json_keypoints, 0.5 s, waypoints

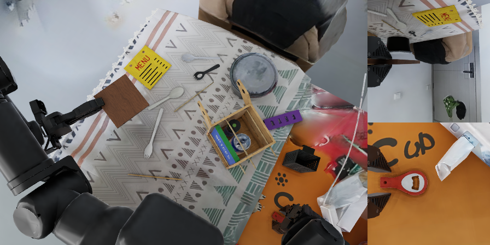R 228 -318 35, -1 -1 -100, -99 14 0, 37. L 254 378 160, 85 -52 -2, 0 -3 100, 9. Camera 164 18 1035, 19 11 -98, 49 -87 0
{"right": {"points": [228.5, -317.0, 155.4, 255.8, -321.9, 35.3, 199.8, -313.7, 35.5]}, "left": {"points": [151.7, 440.8, 162.5, 253.9, 377.5, 174.6, 253.9, 378.4, 146.1]}}

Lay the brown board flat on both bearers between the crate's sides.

{"right": {"points": [228.4, -316.9, 155.5, 256.2, -321.9, 35.3, 199.4, -313.6, 35.6]}, "left": {"points": [183.0, 241.7, 191.2, 285.5, 184.3, 217.6, 287.2, 181.8, 197.8]}}
